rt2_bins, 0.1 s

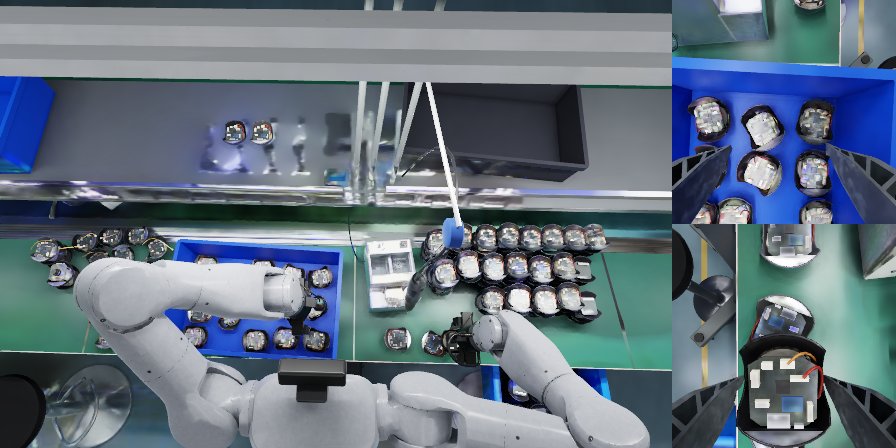R 155 -367 76, 0 21 -98, 100 0 0, 64. L 216 49 172, 0 -21 -98, -100 -2 0, 80. Camera 71 -45 1254, 35 2 -94, 2 -100 -1

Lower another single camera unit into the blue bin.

0 128 128 128 128 128 128 99 126 117 128 127 128 129 7
